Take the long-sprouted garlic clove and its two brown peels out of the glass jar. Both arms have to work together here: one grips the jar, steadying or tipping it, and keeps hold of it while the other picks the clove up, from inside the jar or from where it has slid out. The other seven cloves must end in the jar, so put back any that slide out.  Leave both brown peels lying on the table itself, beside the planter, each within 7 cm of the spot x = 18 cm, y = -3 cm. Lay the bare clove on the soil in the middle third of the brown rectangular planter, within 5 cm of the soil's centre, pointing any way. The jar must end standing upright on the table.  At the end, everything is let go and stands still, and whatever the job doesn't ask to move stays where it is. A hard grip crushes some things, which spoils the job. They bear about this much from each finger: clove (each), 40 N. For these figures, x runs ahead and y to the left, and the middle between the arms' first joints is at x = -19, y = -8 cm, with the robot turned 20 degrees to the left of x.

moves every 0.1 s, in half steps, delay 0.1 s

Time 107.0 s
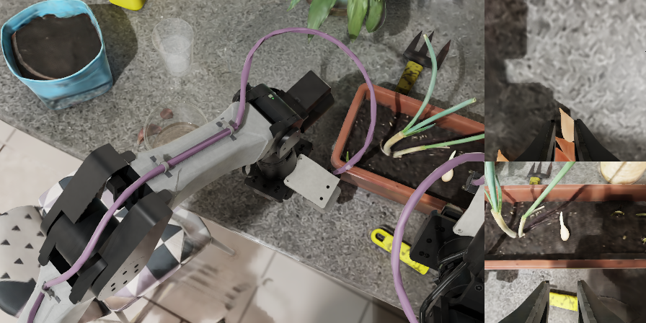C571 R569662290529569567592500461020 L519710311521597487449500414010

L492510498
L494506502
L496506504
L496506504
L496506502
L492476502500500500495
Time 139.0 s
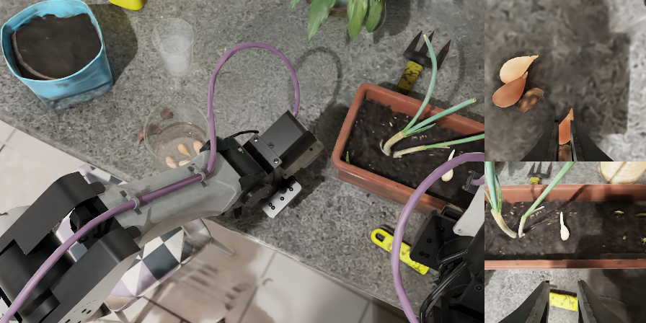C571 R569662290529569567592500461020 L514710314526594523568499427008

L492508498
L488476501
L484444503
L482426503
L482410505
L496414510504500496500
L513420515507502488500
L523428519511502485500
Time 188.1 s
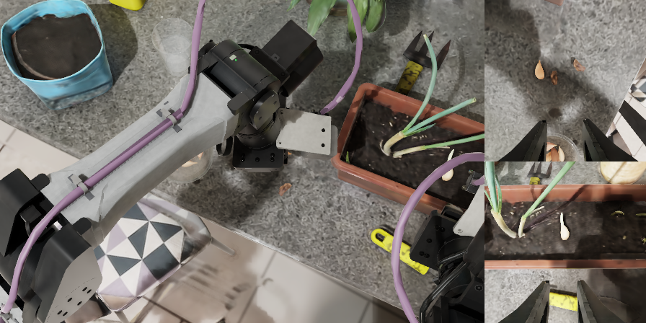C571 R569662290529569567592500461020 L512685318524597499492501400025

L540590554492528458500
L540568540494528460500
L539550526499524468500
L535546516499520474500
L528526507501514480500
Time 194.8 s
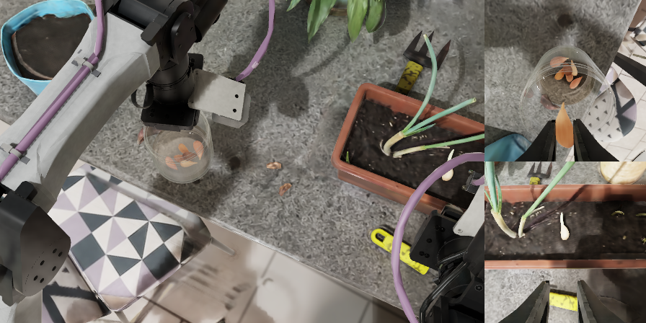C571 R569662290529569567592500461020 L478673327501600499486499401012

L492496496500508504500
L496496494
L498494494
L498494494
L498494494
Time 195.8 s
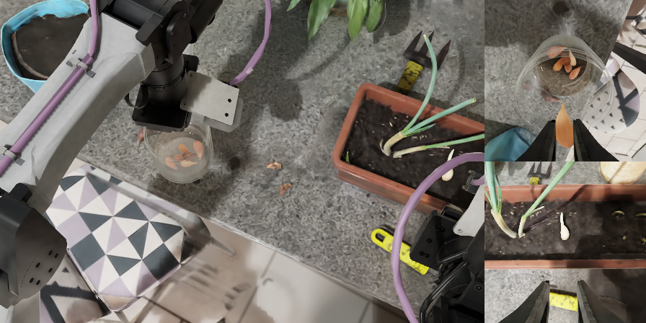C571 R569662290529569567592500461020 L477673326499600499483499402012

hold
L500518502
L500538502
L500562504
L504578508
L509582514
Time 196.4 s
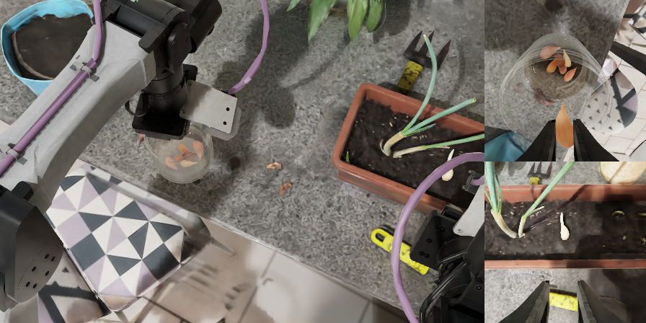C571 R569662290529569567592500461020 L476680324497600496483495402012

L511578518508500496500
L511564522510500496500
L511556522508500496500
L511542520508500496500
L509536514
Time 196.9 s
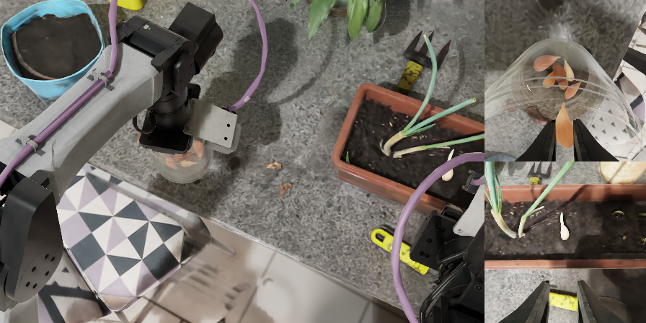C571 R569662290529569567592500461020 L476690325498600498483498402012

L504530510502500498514
L504524508502500500509
L504518506
L502518504
L500520502
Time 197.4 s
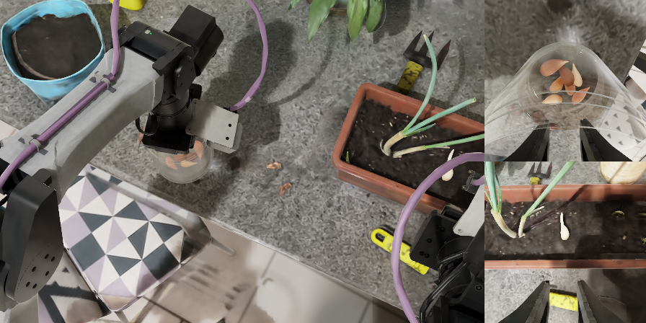C571 R569662290529569567592500461020 L477692326499600500483500402021

L500518502
L500518500
L500514502
L500512500
L500510500
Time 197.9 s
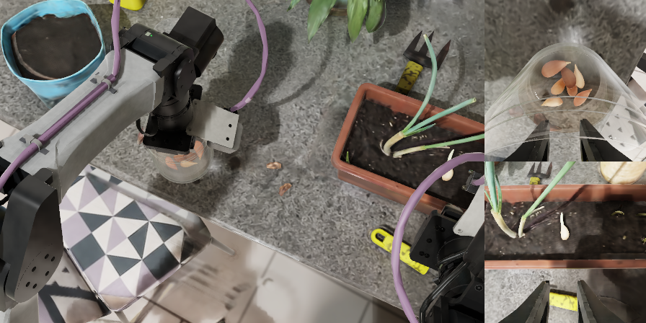C571 R569662290529569567592500461020 L477693326499600501483501402021

L500510498
L500508498
hold
hold
L498476500498498500495
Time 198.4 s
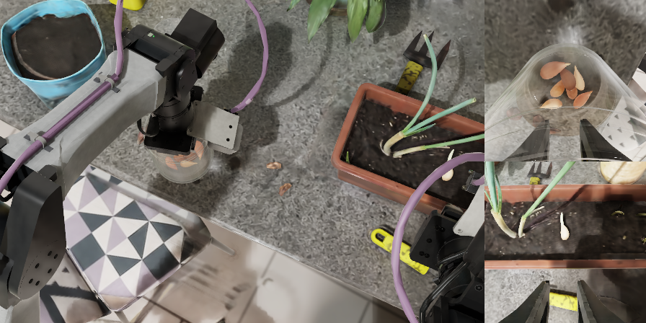C571 R569662290529569567592500461020 L477694326499600500483500402021

L498452500498498500495
L500428500500500500495
L500414498
L496412490
L493408486
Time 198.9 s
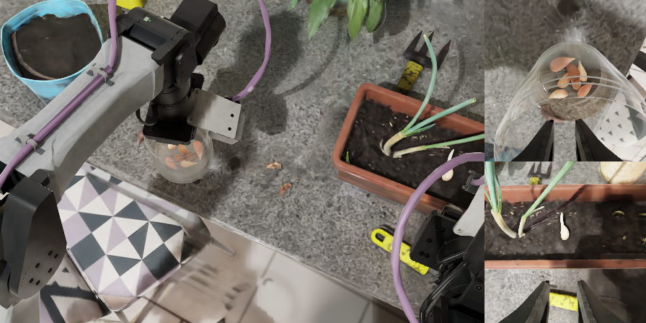C571 R569662290529569567592500461020 L478684328499600501483501402015

L487406483498500500526
L481406479500500500526
L477420475500500500515
L477426477
L481438483
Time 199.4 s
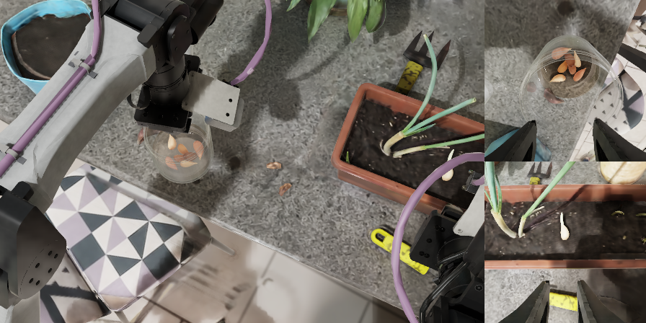C571 R569662290529569567592500461020 L477673327499600500483499402040

L485446489506500496500
L490456490506500496500
L492460492506500496500
L494464492506500496500
L494464494506500496500
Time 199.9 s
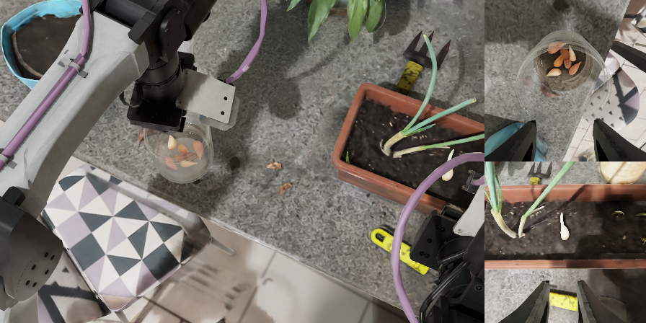C571 R569662290529569567592500461020 L476670326498600500483499401040

L496468496506500496500
L498478498
L500492500
hold
L502504500
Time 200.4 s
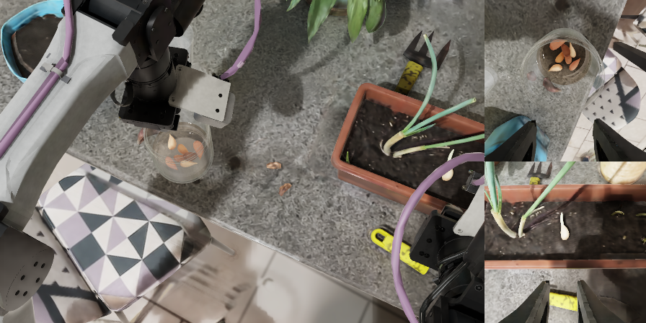C571 R569662290529569567592500461020 L475666325500600503483503401040

L502504502
L502504500
hold
hold
hold
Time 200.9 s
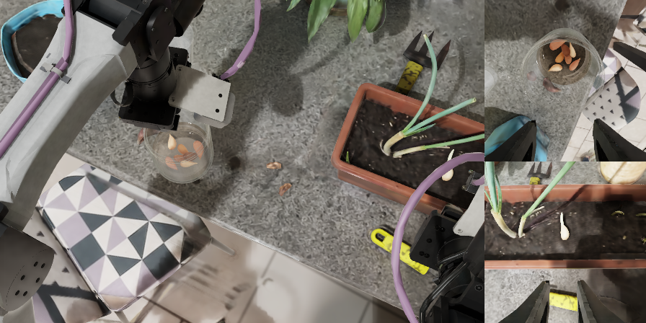C571 R569662290529569567592500461020 L475666325500600503483503401040

hold
hold
hold
hold
hold
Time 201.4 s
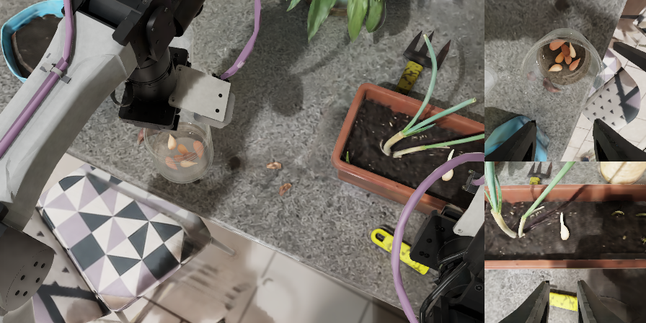C571 R569662290529569567592500461020 L475666325500600503483503401040

hold
hold
hold
hold
hold
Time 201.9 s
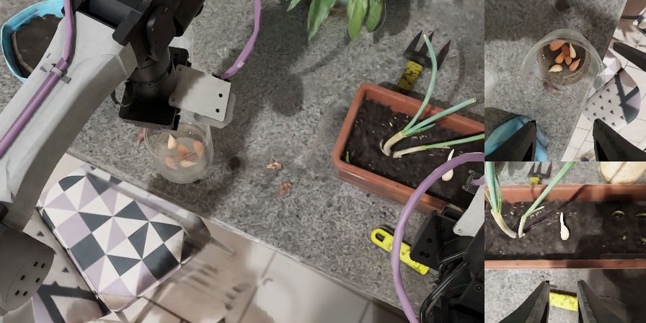C571 R569662290529569567592500461020 L475666325500600503483503401040

done
